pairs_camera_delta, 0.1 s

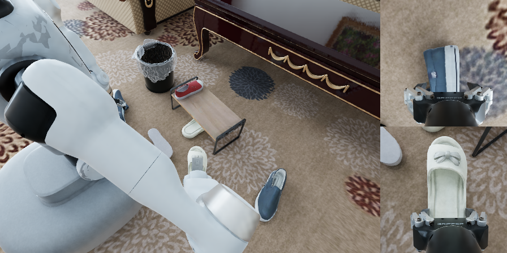R 33 270 985, 3 27 96, 100 2 -3, 80. L -446 -92 1235, -3 42 91, -99 10 -8, 100. Camera 1003, 1 -58 -82

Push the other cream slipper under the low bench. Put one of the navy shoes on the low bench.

R: position x=-16 y=-27 z=+19 rotation rx=+1.3 ry=+1.8 rz=+3.8 grip=-40 | L: position x=-14 y=+2 z=+1 rotation rx=+0.0 ry=-0.6 rz=+0.0 grip=+1
